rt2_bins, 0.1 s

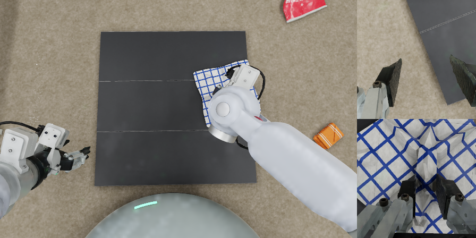R 471 -223 39, 36 -22 -91, -52 -85 0, 22. L 343 216 120, 31 -14 -94, -43 -90 0, 59. Camera 287 -38 732, 17 -3 -99, -9 -100 2

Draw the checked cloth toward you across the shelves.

0 116 128 128 128 131 126 255 128 128 128 128 128 128 103
